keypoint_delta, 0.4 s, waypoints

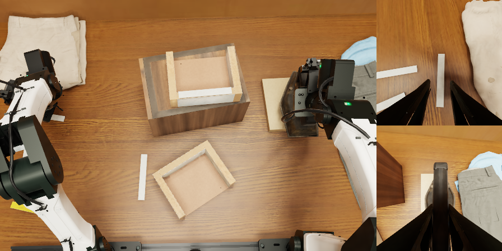R 299 738 351, 9 83 55, 99 -10 -1, 26. L -444 853 367, -54 84 8, 17 1 99, 38. Camera 907, -1 94 35, 100 1 0

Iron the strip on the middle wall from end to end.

R494535500498486513446495516 L500500500499500495500500504
